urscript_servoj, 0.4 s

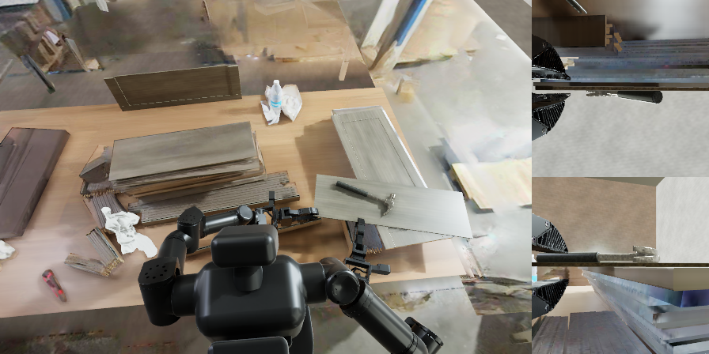R joints 54 -42 1 -123 -140 -37 40, 310 -462 144, 94 -33 0, 0 0 -100, 29. L joints -58 7 -100 -61 140 21 -30, 369 -280 146, 2 -100 0, 0 0 100, 30. Camera -175 -42 1289, 55 -3 -83, -8 -100 -2
servoj([0.9393, -0.7290, 0.0102, -2.1481, -2.4476, -0.6522, 0.7002]) # right
rq_move(184) # right
servoj([-1.0188, 0.1163, -1.7452, -1.0668, 2.4415, 0.3727, -0.5154]) # left
rq_move(183) # left

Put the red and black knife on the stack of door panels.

servoj([1.0043, -0.7101, 0.0102, -2.1773, -2.4326, -0.6469, 0.7375]) # right
rq_move(182) # right
servoj([-1.0237, 0.2018, -1.7400, -1.1487, 2.4357, 0.3621, -0.5146]) # left
rq_move(182) # left
